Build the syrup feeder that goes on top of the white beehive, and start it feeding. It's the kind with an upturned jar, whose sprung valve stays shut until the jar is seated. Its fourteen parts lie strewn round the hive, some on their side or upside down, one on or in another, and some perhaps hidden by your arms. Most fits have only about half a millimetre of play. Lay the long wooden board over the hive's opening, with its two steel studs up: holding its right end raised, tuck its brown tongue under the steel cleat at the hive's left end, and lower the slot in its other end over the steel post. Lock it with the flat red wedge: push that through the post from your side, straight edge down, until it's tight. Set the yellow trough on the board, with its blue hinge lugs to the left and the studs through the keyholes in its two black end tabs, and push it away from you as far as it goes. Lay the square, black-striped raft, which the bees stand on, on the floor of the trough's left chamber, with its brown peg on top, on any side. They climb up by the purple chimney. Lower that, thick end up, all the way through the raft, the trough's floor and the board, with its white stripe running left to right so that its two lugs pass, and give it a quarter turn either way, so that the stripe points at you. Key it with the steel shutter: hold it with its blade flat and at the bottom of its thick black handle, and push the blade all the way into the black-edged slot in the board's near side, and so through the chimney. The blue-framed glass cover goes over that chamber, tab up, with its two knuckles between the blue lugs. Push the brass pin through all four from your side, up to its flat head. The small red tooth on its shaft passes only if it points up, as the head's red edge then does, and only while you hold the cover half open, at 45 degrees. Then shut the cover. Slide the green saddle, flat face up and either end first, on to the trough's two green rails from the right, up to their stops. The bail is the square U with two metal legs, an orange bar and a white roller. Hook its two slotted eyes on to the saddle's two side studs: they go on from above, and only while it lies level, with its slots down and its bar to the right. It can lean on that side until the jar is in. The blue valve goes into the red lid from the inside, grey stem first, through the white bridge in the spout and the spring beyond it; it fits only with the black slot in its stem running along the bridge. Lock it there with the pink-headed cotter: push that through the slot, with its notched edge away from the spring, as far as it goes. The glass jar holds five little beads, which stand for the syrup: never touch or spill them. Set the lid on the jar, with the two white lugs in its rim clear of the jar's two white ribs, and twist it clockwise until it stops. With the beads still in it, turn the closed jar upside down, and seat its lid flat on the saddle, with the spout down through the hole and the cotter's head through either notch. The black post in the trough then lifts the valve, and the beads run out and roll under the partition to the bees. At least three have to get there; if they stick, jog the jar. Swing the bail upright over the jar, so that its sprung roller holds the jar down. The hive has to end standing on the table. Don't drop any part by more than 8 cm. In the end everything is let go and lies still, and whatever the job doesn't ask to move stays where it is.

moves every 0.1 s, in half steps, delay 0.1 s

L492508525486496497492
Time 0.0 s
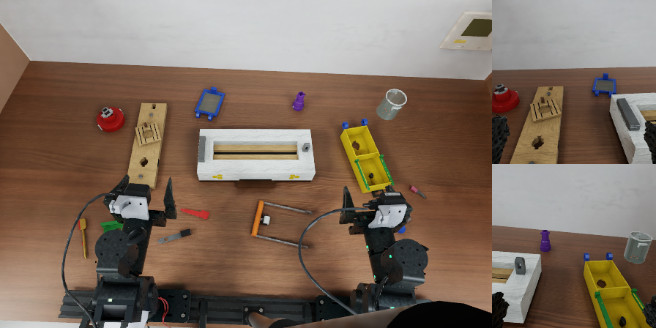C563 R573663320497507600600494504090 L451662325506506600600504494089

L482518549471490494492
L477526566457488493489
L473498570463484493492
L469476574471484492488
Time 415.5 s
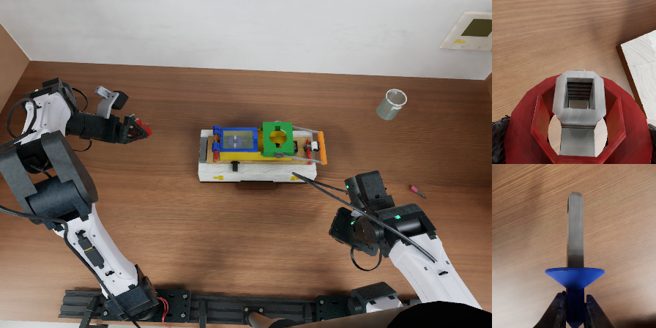C563 R561684299494598519590514459011 L433683367562573528577450460079

R422486482496482526490 L548472448468490500490
R420484482496482528490 L550474448468490500490
R414482482496480530490 L552476442466490500490
R421484486496482528490 L548478446470490502490
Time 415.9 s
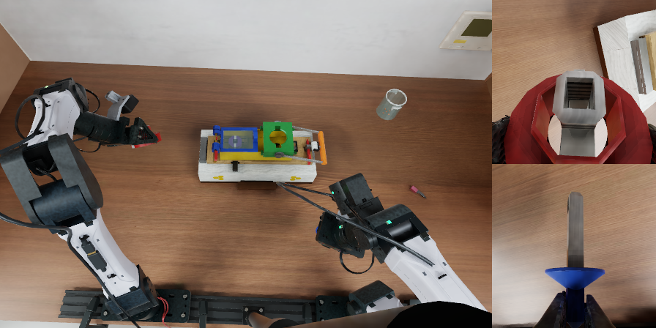C563 R549681296480597516592524471011 L441681359564575516576441474079

R419484484494482529490 L548478446470490502490
R414482482494480529490 L552478442466488500490
R420486482494480525490 L548482444468490500490
R420486480492480525490 L550484444468490500490
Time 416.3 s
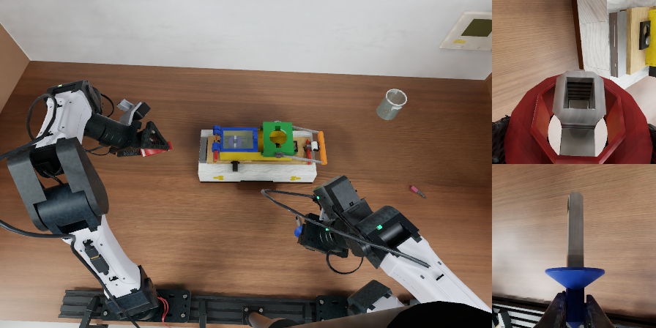C563 R536678294465593514591537483010 L450679351566575505575435488079

R416486478492478527490 L552484440466488500490
R424486479492480525490 L548484444470490500490
R422486478490478525490 L550484444470490500490
R416484476492476525490 L554486440466488498490
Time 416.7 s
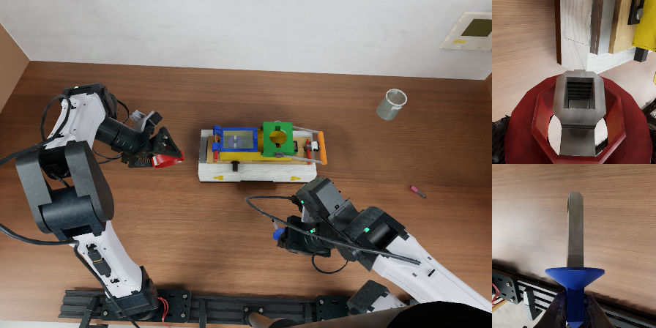C563 R524676292452587509587548494010 L458679344568573493574432502079

R424486477492478523490 L550486444468490498490
R429490483491480521490 L556488442466488496490
R429496491491482521490 L562490437464488495490
R441500492491484515490 L552488444470488496490
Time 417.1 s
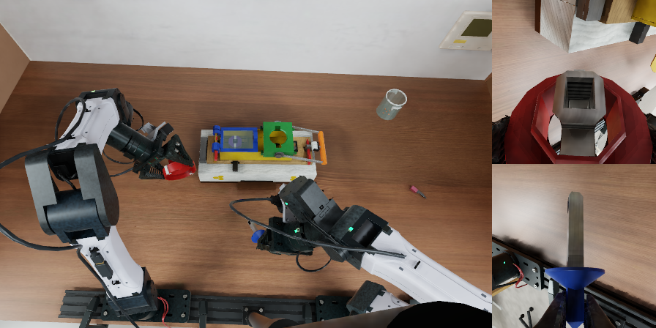C563 R512673291441581502581558504010 L466679336570569482572433518079

R460508501491490509490 L554488444468488496490
R469514514492494505490 L558490440466488494490
R475514516494496504490 L552490446470490496490
R484510507496498502490 L556494444466488494490
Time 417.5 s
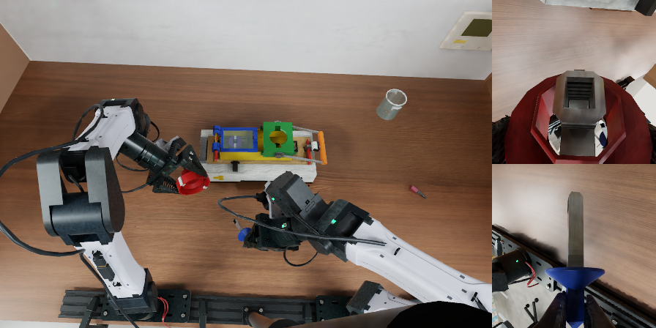C563 R506674292438579498578562506010 L475680328573563473569435532079

R490504503 L560494442464486495490
R492502501 L552496448470488496490
R494504502 L552498448468488496490
R494504502 L551500450469488494490
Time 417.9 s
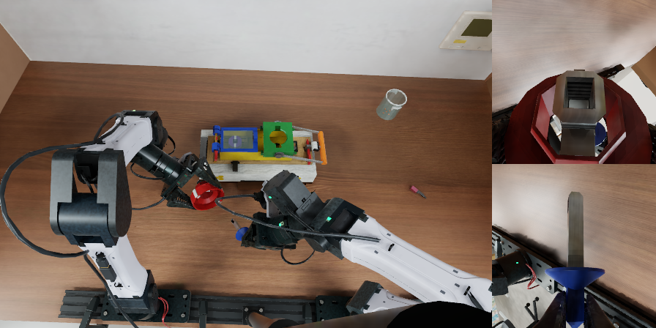C563 R505675292438578497578562506010 L484681320576555464565440547079

R494504500 L550500448468490494490
R496504498 L533496463478492498490
R498504498 L528498470482492497490
L526502472484492497490
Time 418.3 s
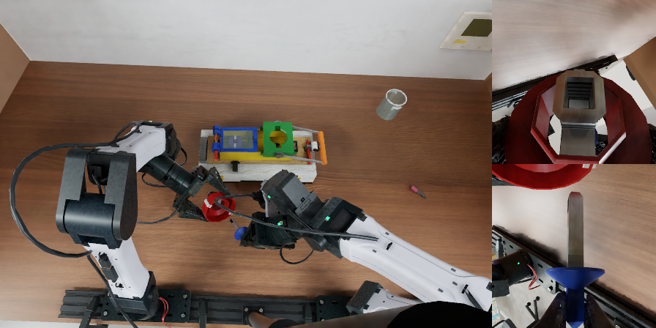C563 R505675293438578497578563506010 L491682314578548460562446557079

L526502468482494499490
L522502470484494499490
L518502473486496499490
L516502475486496499490
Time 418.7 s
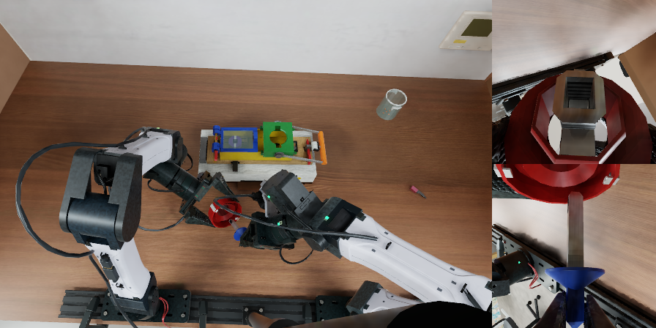C563 R504675292437578496578563506010 L494684311580544459560449562079

L514502477488496499490
L514504477488496501490
L514504475486498501490
L510502477488498501490
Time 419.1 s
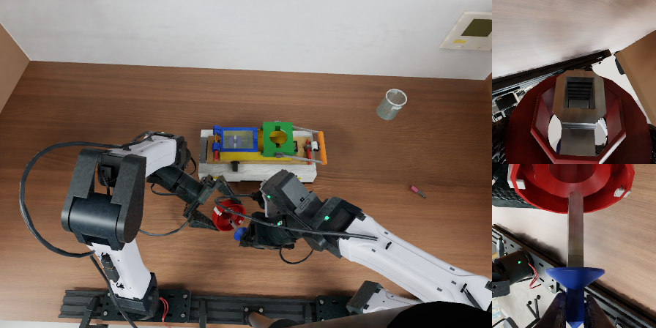C563 R504675292437578496577563506010 L496684310581541458558450564079

L505500482492498501490
L503502486494498500490
L501502486
L501502486
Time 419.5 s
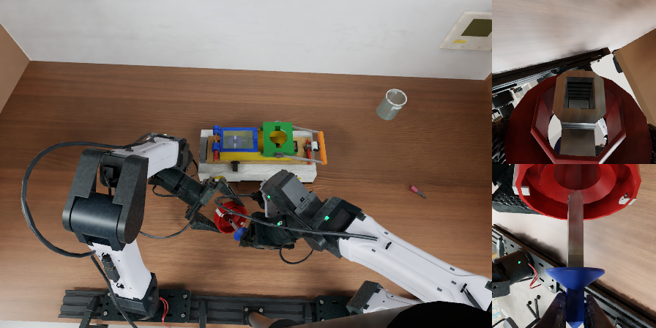C563 R504675292437578496577563506010 L497684309582540458557452566079

L501502486
L501500490
L502498494
L500496498
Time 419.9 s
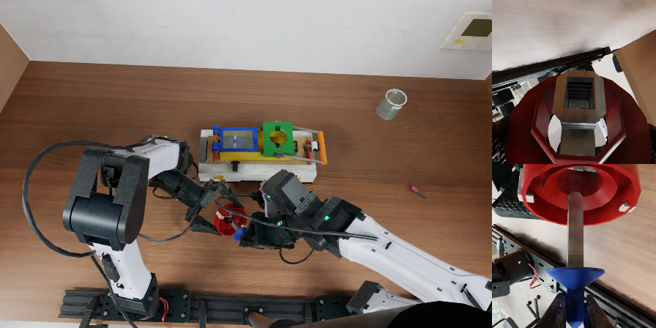C563 R504675292437578496577563506010 L497685307582539457558454568079

L500496500
L500496500
L500496500
hold
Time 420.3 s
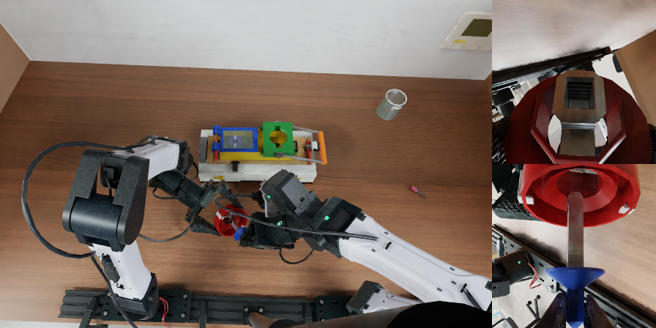C563 R504675292437578496577563506010 L498685307582539457557454568079

hold
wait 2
R498506506498500500490
R497512510496498502490
R496510506
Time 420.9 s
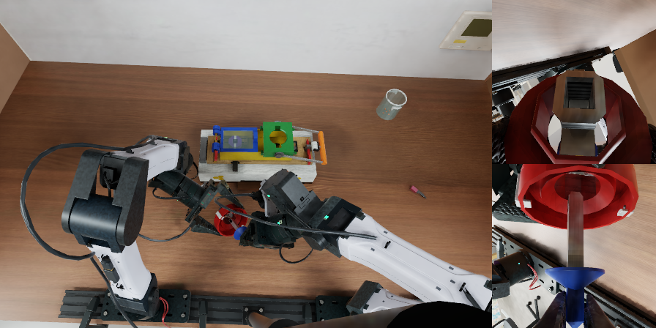C563 R504676293437578496578563505010 L498684307582539457557454568079

R494508504
R492506505
R494506502
R494504502
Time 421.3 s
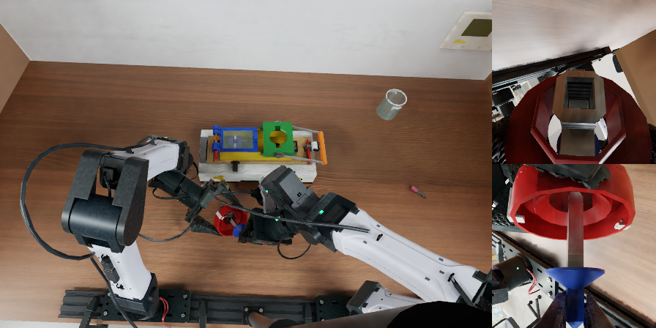C563 R504677295437577495577563505010 L498684307582539457557454568079

R490502507
R492502505
R494498502
R496492502
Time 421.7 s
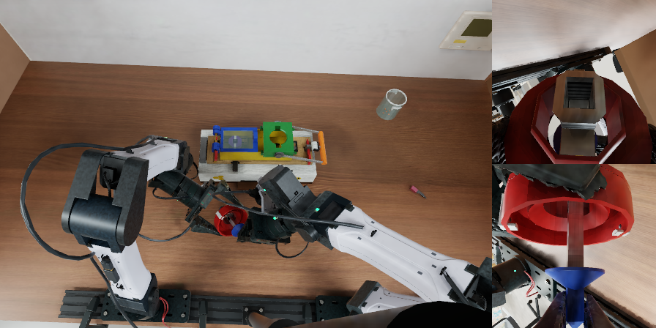C563 R503679296437578494578563505010 L498684307582539457557454568079

R496492502
R496492502
R496492502
R496492502
R496492502
R496492502
R496494502
R496494502
R498496500
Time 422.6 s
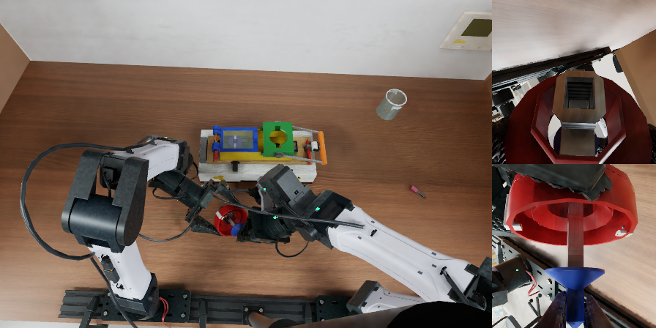C563 R503678296437577494577564505010 L498684307582539457557454568079

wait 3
R498502498
R498504498
R496504498
R496506500
R496506502
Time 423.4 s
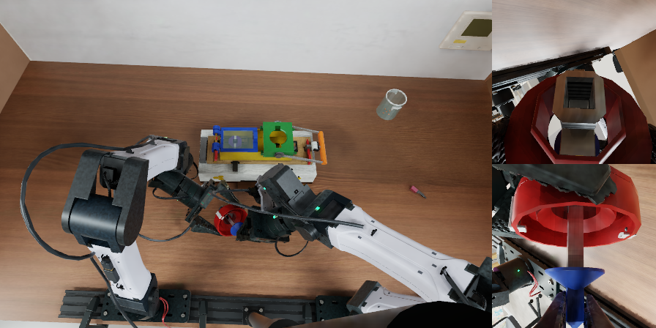C563 R502678296436577494577564505010 L498684307582539457557454568079

R496506504
R496506506
R494504506
R494504506
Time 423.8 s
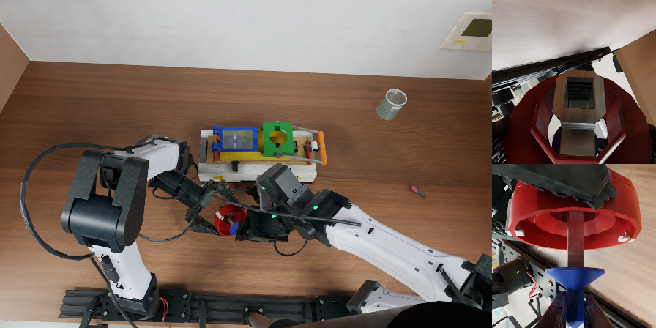C563 R502679296436577494577564505010 L498684307582539457557454568079

R495506508
R495506508
R495506510
R495506512 L502496502
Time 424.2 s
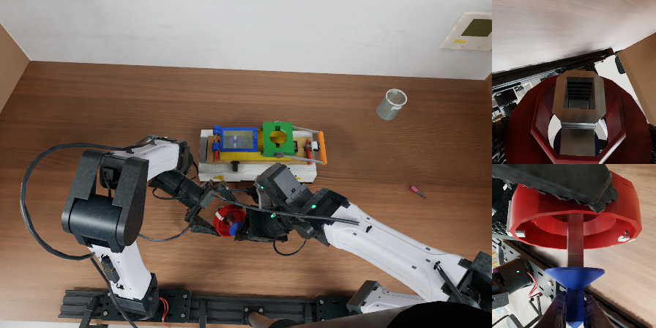C563 R502679296436577493577564505010 L497685307581540457559454567079

R495506514 L502494502
R495506516 L504494502
R493508517 L504494502
R495508516 L504494502
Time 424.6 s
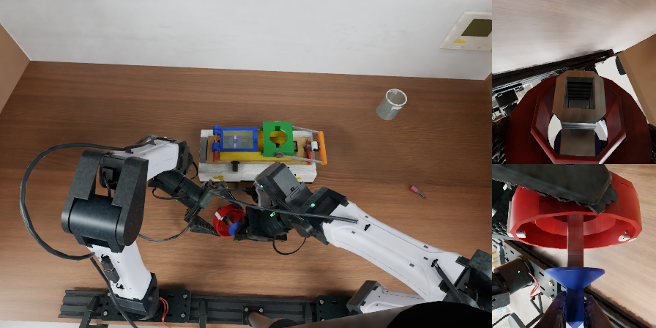C563 R501679297436577492577564504010 L497685307580541457559454567079

R495508516 L506494500
R497506514506502500490 L506494500
R497506514506502500490 L506494500
R497506514506502500490 L506494500
R497508514506502500490 L506494500
R497508514506502500490 L506494500
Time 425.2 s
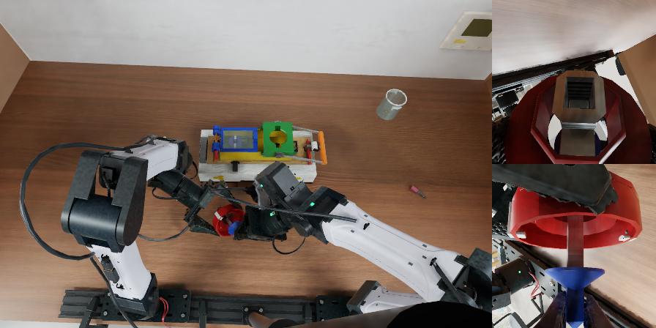C563 R501679297436576492576564504010 L497685307581541457559454567079

R497506508 L504496500
R500504498 L496504500
R500502496 L494508500502504506490
R500502496 L494508500502504506490
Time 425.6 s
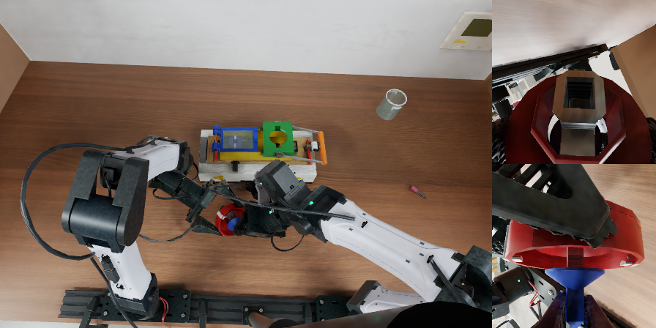C563 R501680300436577495577564505010 L498684307583537458556454569079

R500502496 L494508500502504506490
R500502496 L494508500502504506490
L494506500502504506490
L494506500502502504490
L496506502
L496504502
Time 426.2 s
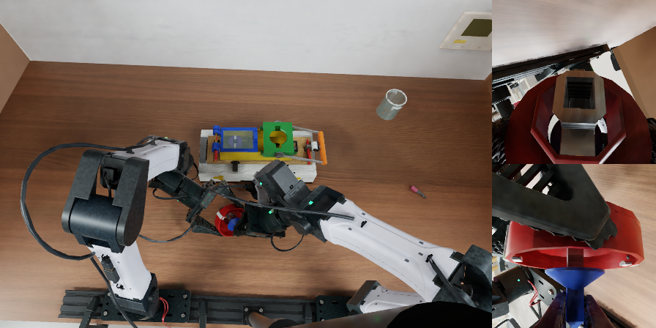C563 R501680299436577495576564505010 L498684307582538457557454569079

R504498500498500498490 L496504502
R506496500498500496490 L496504502
R502496502 L496504502
R498498504 L498502502
R497500508
R497502510
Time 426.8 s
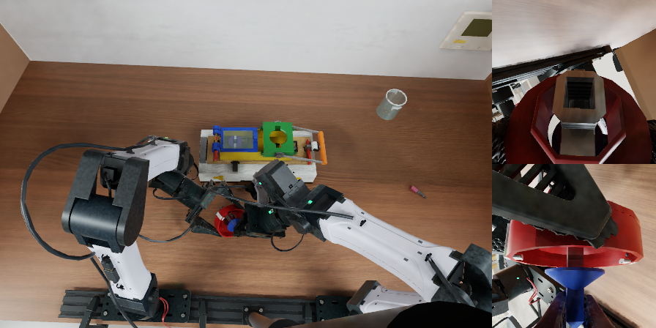C563 R501680299436577494577564505010 L498684306581539457558455568079

R495502512
R495504512
R495504514
R495506516 L502496502
